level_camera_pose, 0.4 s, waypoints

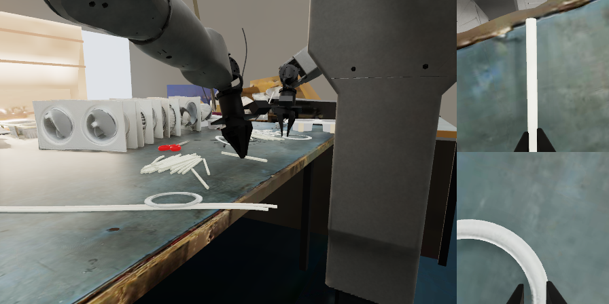R 195 147 1048, -9 94 -34, -97 -1 24, 15. L 35 152 734, 23 93 -28, -74 -2 -67, 5. Camera 196, 0 20 98, 100 0 0
R549537512491594466403499524015 L509538433523593472426498433005

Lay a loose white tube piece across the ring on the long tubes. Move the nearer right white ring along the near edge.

R549536513492594466403500524009 L509536435524594474426501433001
